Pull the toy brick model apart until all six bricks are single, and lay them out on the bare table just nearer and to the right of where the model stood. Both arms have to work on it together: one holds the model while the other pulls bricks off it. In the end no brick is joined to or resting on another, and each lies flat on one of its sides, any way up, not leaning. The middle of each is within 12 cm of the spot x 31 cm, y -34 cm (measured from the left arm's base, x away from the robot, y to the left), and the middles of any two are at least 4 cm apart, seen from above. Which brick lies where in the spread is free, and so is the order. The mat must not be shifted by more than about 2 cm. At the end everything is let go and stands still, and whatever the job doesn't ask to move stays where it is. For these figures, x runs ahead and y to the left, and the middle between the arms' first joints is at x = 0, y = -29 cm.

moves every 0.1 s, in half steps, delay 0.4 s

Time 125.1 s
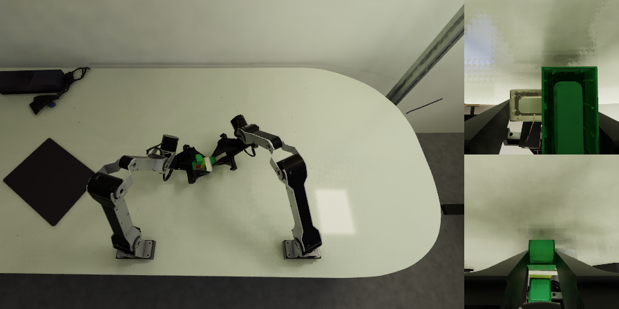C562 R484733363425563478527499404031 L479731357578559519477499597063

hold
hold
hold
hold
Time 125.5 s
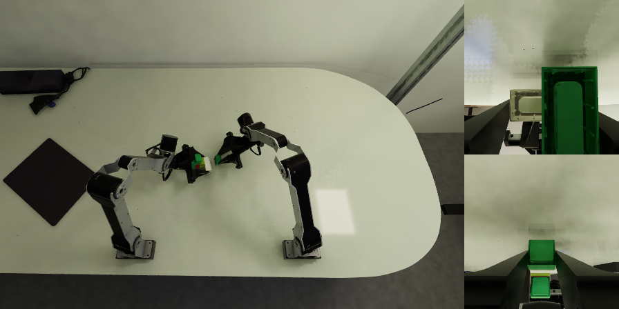C562 R488732364426564479526498403031 L479731357578560519476499597063

R526482507501500494490 L500510500500500504490
R548466513502500489490 L500518500498500508490
R584462528505500484490 L501520498498500508490
R608468535509500482490 L502516501499500506490
R598502531506502483490 L504510498498500503515
R574530524504500486490 L504504498499500502515
R540548511500498488490 L503502499500500500511
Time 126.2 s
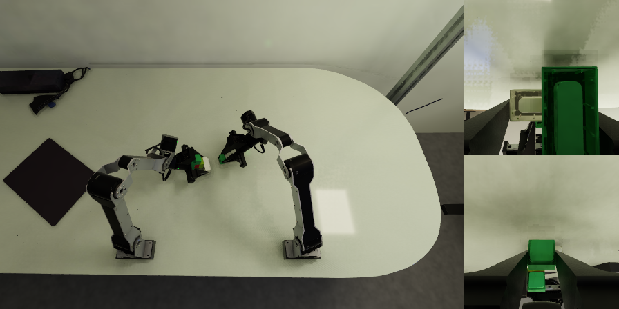C562 R494728364430568478527497404031 L478733358575562520475499597063

R520554503497500489490
R507540500500500493490 L484498495499502495500
R502528501 L467494492500504488500
R501516498500500500519 L467498496500500493500
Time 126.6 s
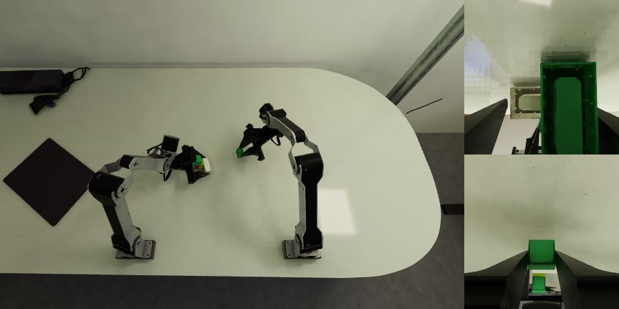C562 R512729370437576482527499404031 L478734358574564520475498597076

R501510498500500500519 L477502500
R500506500500500500512 L489498510498500499479
R500506500 L493498519498502499479
R500506500 L496500521500500500480
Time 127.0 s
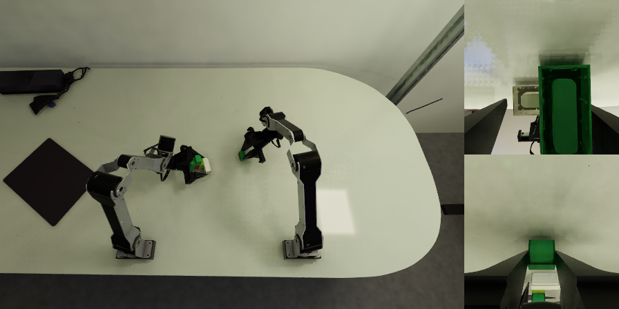C562 R514735371440578481527498404033 L475734357577561519477498597077

R500504500 L498502515500498500490
R500506500 L500504504498500499495
R500506500
R500506500
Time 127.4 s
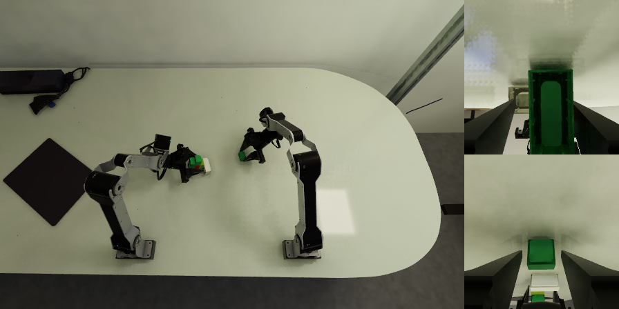C562 R514735370440578481527498404047 L473733359577561519478498597055

R500504500
R500504500
R500504500
R500504500
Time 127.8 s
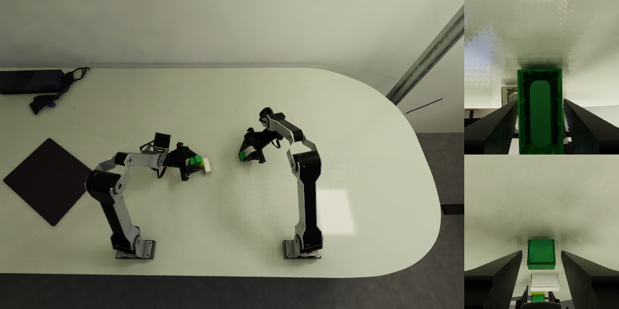C562 R514735371440578481527498404047 L472733360577561519477498597048

R500504500
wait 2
R497478498 L497500501
R495452497 L495502501
R465436488500500504500 L495502501499500502469
R435430484500502512500 L497502501499500502469
R411458469499500513534 L499500502500500500482
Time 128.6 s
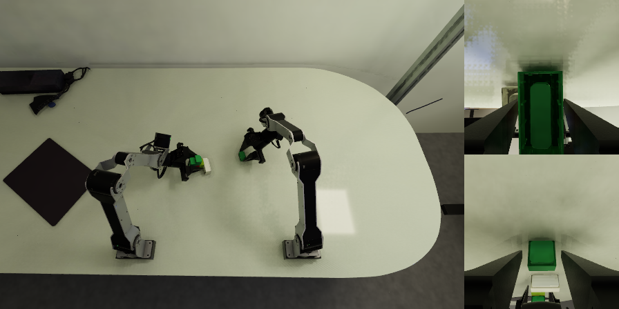C562 R514736371440578481527498404048 L472733360577560519478499597048

R404484465499500513534 L502500501500500500487
R403502462496500514520 L500490500500498500487
R403512462496500514500 L500482500500498500487
R420522470497500512500 L500482500
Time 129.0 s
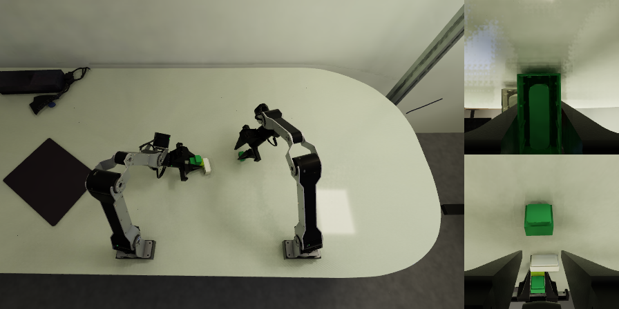C562 R505726368437575481527497404054 L472733360577561518478499598031

R432534473497498510500 L501478503
R453536481496500507500 L502484504
R464532485496500507500 L501490503
R477520491 L502494501
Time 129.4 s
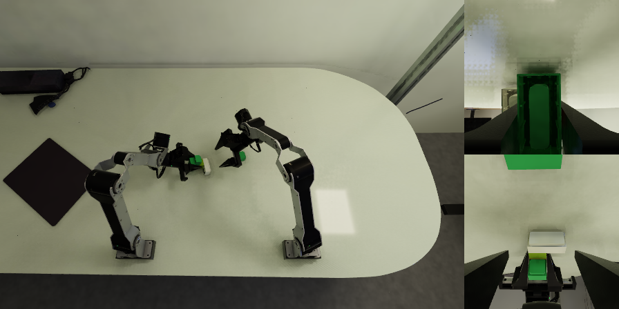C562 R486725362430569481526499403081 L472733360577561517478500598031

R485514493 L502496501
R491506495 L502496501
R497502498 L502496501
L502496501
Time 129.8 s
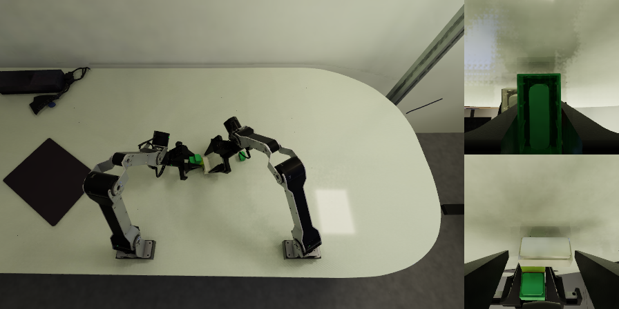C562 R477731359426565480526499403081 L472731360577561518478500598031

L501496503
L499496502
L499496502
L502496501
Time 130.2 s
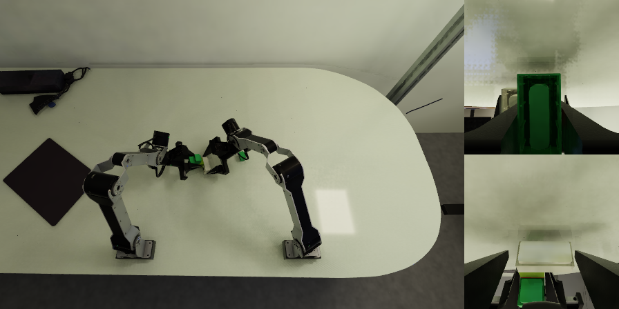C562 R475733358426564479526499403081 L472731360577561518478500597031

L502496501
L502496501
L501496503
L501496503
L502496501
L502496501
R499500495
R498498492 L501496503
R498498492501500498468 L502496501
R498496496503500499468 L502496501
R498496499502500501481
R498496499500500500487
R500496500500500500487
R500498500500500500487
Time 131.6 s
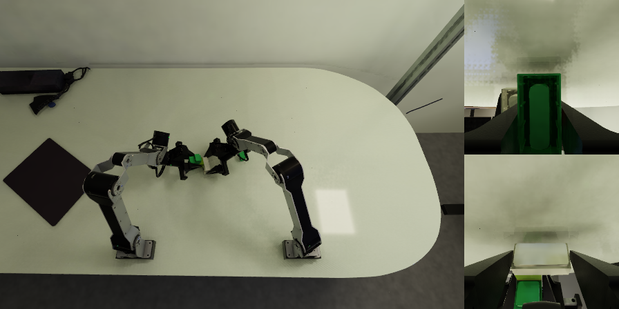C562 R475733357426564479526498403066 L472731360577561518478500597031

R504500500
R509500501
R518502504
R527504505
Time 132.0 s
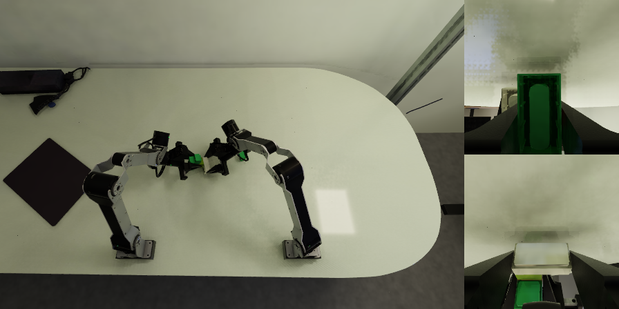C562 R475733357426564479526498403063 L472731360577561518477500597031

R537498508
R541492509 L496502500
R531488507 L497502501
R514484504
R507490500
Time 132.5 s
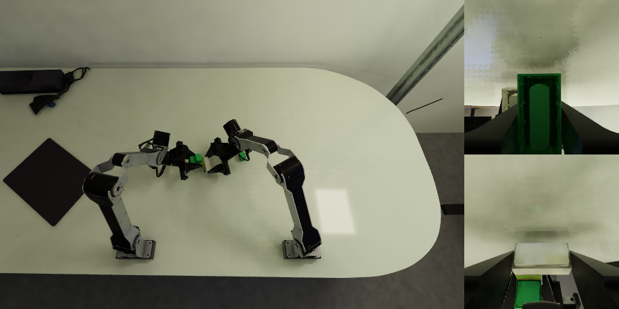C562 R477733357425563478527499404063 L472730360577561518478499598031

R503494499
hold
hold
hold
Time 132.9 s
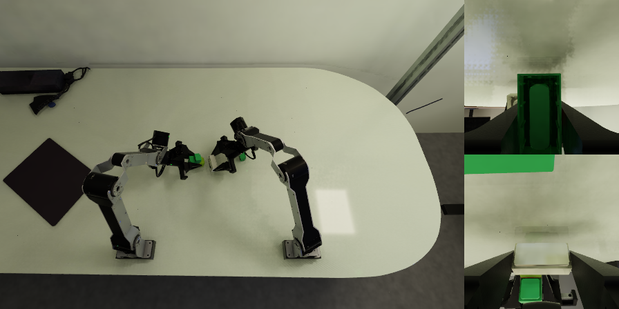C562 R482732359426564479525497403063 L472730360577561519477499597031

hold
hold
hold
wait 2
R523484486502500492490 L498512499499500509490
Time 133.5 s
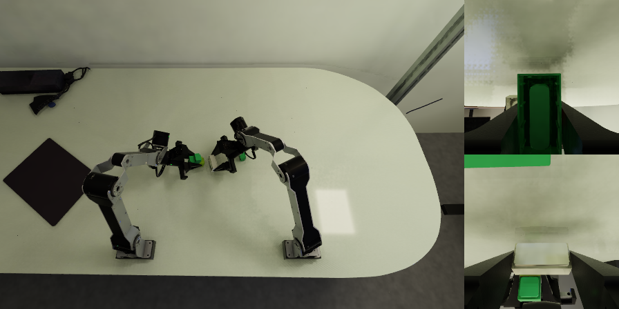C562 R482731359426564479525497403063 L472730360577561519477499597031

R543468472504500486490 L498526499496500518490
R571464449507500481490 L500524500494502517490
R593474435507500476490 L503518499497504512490
R586510435503502476490 L502510501500502507516
R568538446501502479490 L501504498501502503516
R542554465501502482490 L501502498500502500512
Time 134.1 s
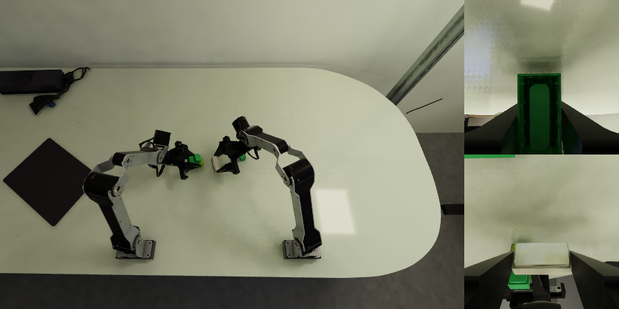C562 R487727355430569480527499404063 L471733360572567518476500597031

R522554483502502485490
R508536495501500494490 L489496495503498490500
R501526498 L476492493506494483500
R501518498500500500519 L471496490505492484500
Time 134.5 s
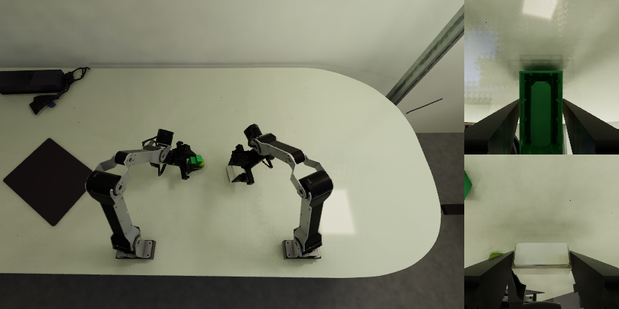C562 R502729344442579483526498403063 L471734361569570517476500597045

R500510500500500500520 L476496493505494489500
R500504500500502500513 L489498495503496495500
L495498497
hold
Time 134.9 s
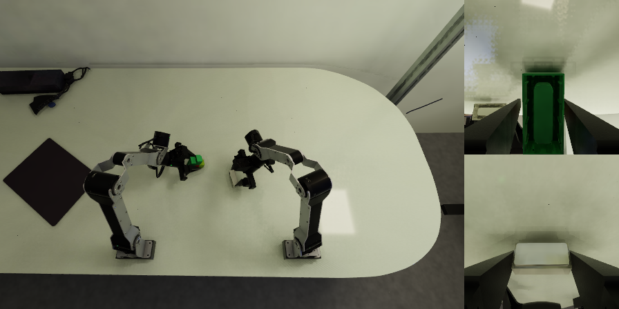C562 R505735344445582484525498403065 L469733360574564519475500597046

hold
hold
hold
hold
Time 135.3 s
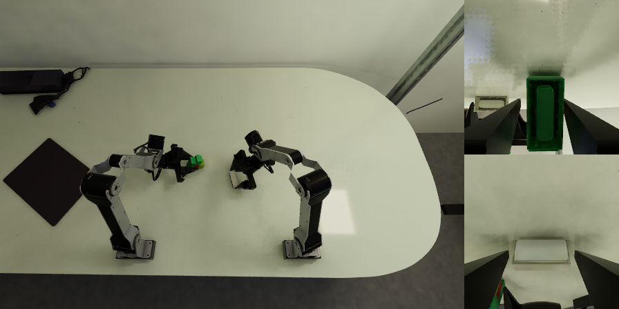C562 R505735343445582484525498403080 L467733359576561522473499596046

hold
hold
R496476500 L498502503
R494450499 L496504507
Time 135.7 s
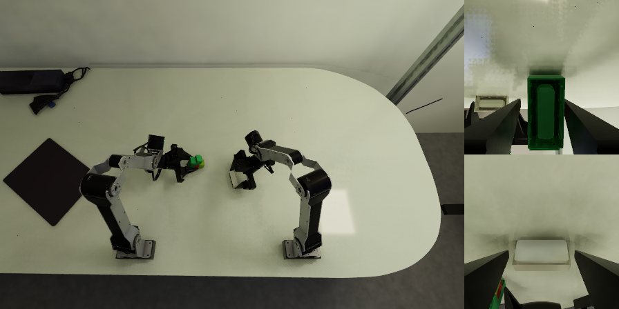C562 R505736344445582485525499403080 L467733359576561522473499596046

R467436520500498507500 L496504507500500500471
R441436544500500516500 L498502503500502500471
R421462560497500520468 L499502502500502500483
R416486568497498517468 L500502500500500500487
R413504566495498516481 L500492500500500500487
R409508564496500518500 L500484500500502500487
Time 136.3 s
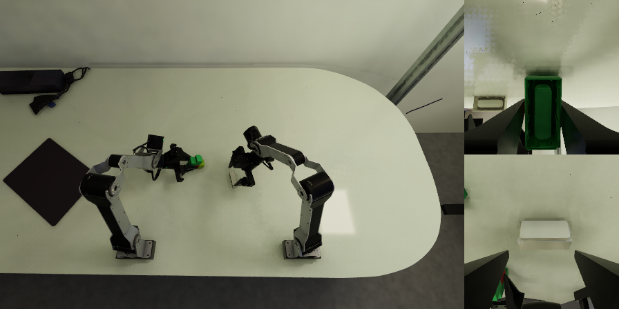C562 R501728345443581484525498403080 L467733359576561523472499596033

R418518542497500517500 L500482500
R427528524498498515500 L501478505
R443530505498498511500 L502484504
R456528499499500509500 L501492503
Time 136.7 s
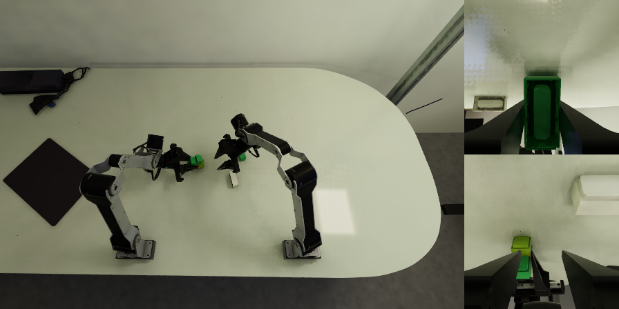C562 R485725357434572482525498403049 L466733359576561522473499596031

R473518495499500506500
R484512495
R493508496
R497504498
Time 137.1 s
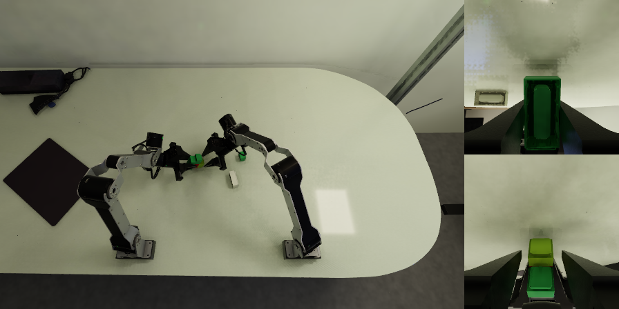C562 R472731361427566481524498403049 L466730359576561522473500596031

hold
hold
hold
hold
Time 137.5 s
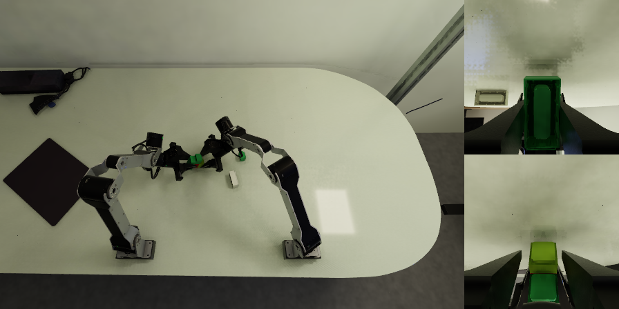C562 R469733361426565481524499403049 L467730359576561522473500596031

R497498498
R495496497
R495498497502498501468
R498498499502498501468
R500498500500500500482
R500498500500500500488
R500498500500500500488
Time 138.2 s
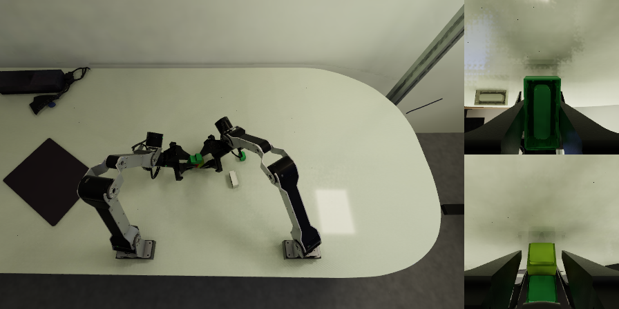C562 R469733361426565480525498403042 L467730360576561522473499596031

R500498500500500500488
R504500500
R508502502
R518506504
R527508505
R535502507
R540496511
R534494509 L497502501
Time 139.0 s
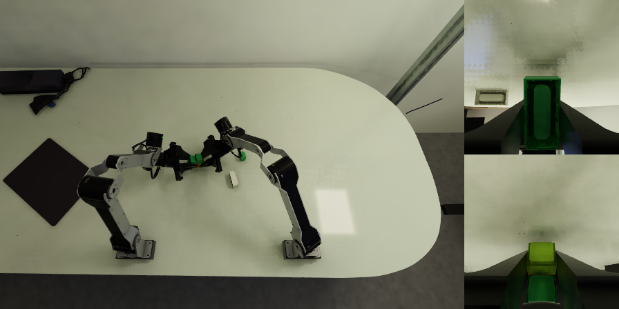C562 R469733360426564480525499403031 L467730359576561521473499596031

R516488505
R507490500
R505494499
R504498500
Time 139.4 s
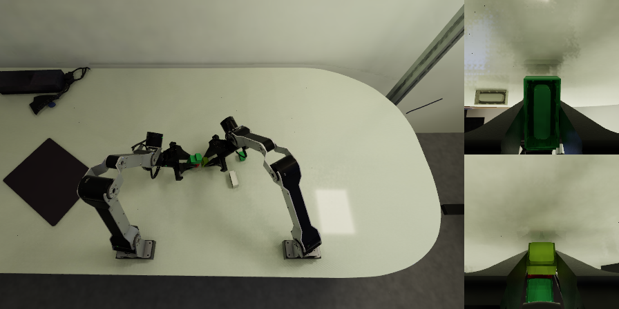C562 R474733362426564479525498403031 L466730360576561522473499596031

hold
hold
hold
hold
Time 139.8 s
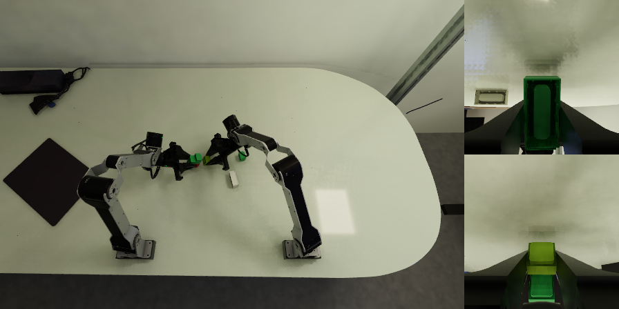C562 R475732362426564480525498403031 L466730360576561522473499596031

hold
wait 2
R521480501503500490490
R542462504505500480490
R574456512509500473490
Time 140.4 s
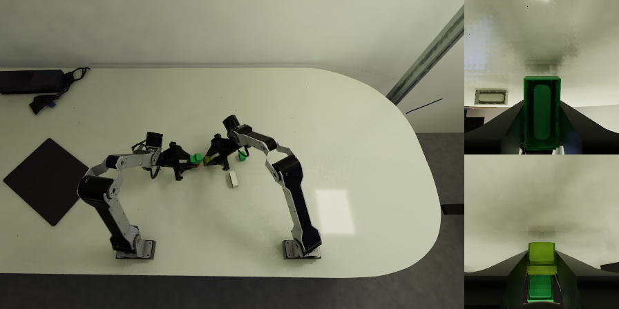C562 R475732362426564479525498403031 L466730360576561522473499596031

R598460520513500468490
R589498515509502466490
R565530512508502472490
R536548503505500477490
R518552497503500480490
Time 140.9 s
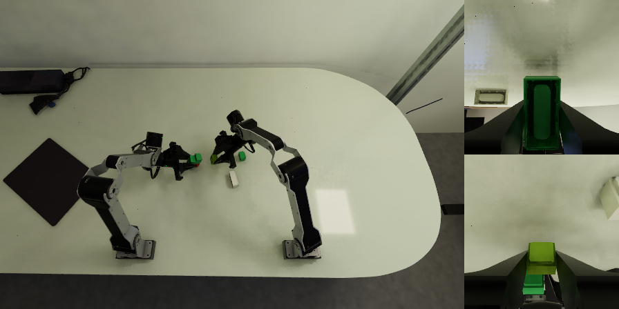C562 R487727362438576481526498404031 L466730360576561522473499596031

R505540499502500489490
R498528499
R502516501501502498519
R502508501501502498519
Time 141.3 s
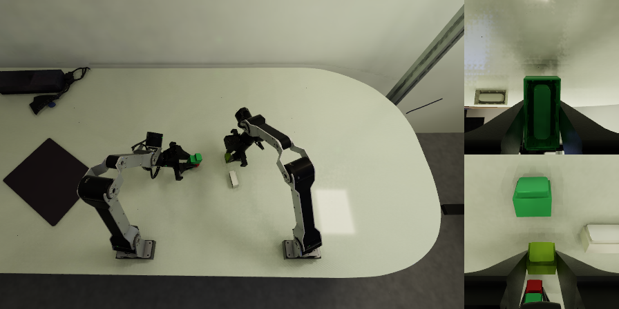C562 R499731365453587487525499403031 L466730360576561522473499596031

R499504502500502500512
R499504502
R499504502
hold
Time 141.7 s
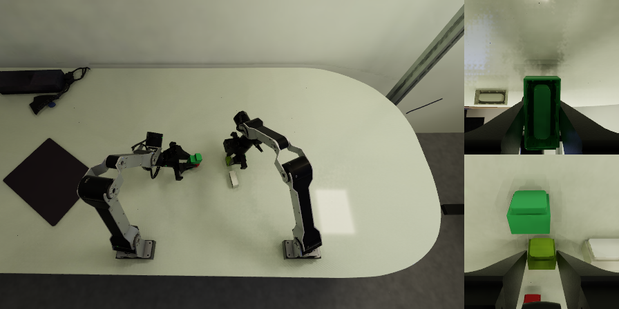C562 R499735364456589487525498403041 L466730360576561522473499596031

hold
hold
hold
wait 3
R496474500
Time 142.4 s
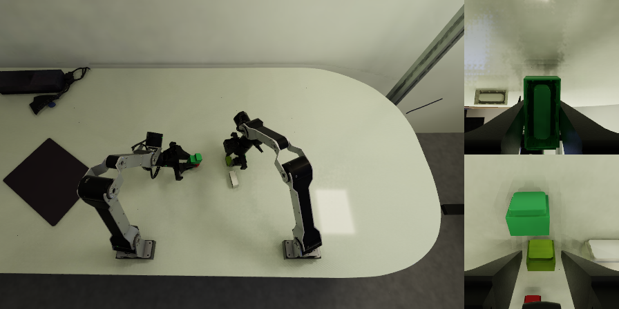C562 R499736364456589487525499403048 L466730360576561522473499596031

R492446498
R462420498498498515500
R432406501497498528500
R408426498494498534500
R397444496493498535500
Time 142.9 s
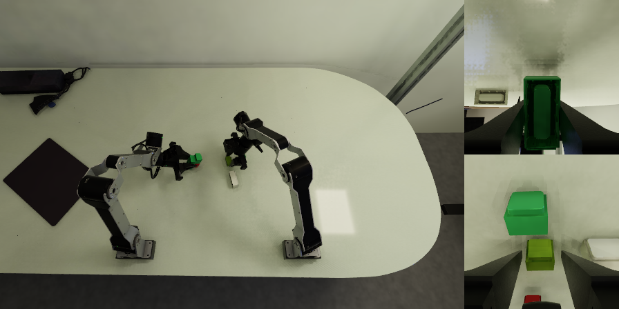C562 R499734364456589486524497403048 L466730360576561522473499596031

R405480491494498529500
R419510491496498526500
R441524490495498520500
R459530487495498516500
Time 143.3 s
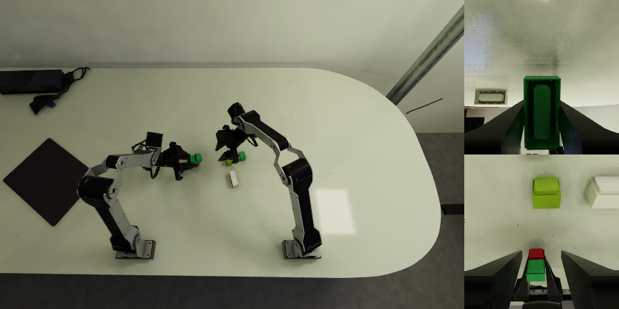C562 R485719363440578483525498403048 L466730360576561522473499596031

R476526490498500508500
R484518492
R490506497
R497502498
